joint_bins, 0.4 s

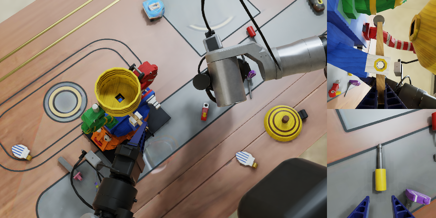R joints -84 -62 72 -105 -66 96 -8, 431 -279 55, 29 -38 -88, -35 -89 28, 30. L joints -34 60 -47 -112 7 -5 -58, 438 4 131, 56 -82 -8, 17 2 99, 10. Camera 142 183 1201, 26 -21 -94, -63 -78 0

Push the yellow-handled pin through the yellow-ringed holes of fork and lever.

134 127 133 133 134 118 125 74 128 128 128 128 128 128 128 0
